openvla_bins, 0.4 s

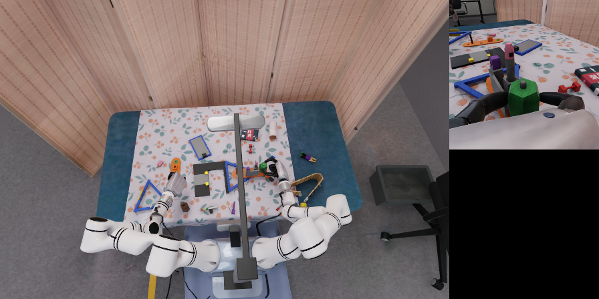R 205 87 1371, -88 -22 43, 41 -82 41, 35, tips -9 95 124, -21 123 149, -26 82 95, -39 82 75, -56 86 66. L -251 174 1310, -18 29 94, 63 -70 34, 44, tips 18 90 121, 37 133 141, 39 81 90, 54 82 79, 65 87 60. Camera 1359, -2 -46 -89

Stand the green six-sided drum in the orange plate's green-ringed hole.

129 129 132 122 128 128 0 128 128 128 128 128 128 128 128 128 128 128 128 128 128 128 128 128 128 128 128 128 126 128 128 128 128 128 128 128 128 128 128 128 128 128 128 128
